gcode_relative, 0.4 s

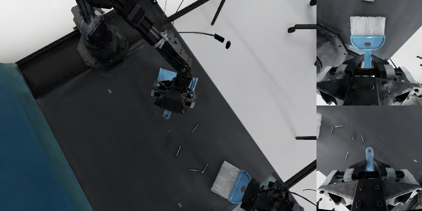R -85 -68 106, 39 32 -86, 65 -76 1, 22. L -177 357 97, 3 -5 -100, -87 -50 0, 24. Camera 11 9 792, -10 -15 -98, -85 53 0

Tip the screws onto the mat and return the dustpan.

T1 G91 G1 X-35.9 Y-2.5 Z1.2 A-0.2 B0.8 C13.4 S0.0
T2 G91 G1 X0.0 Y0.0 Z0.0 A0.0 B0.0 C0.0 S0.0
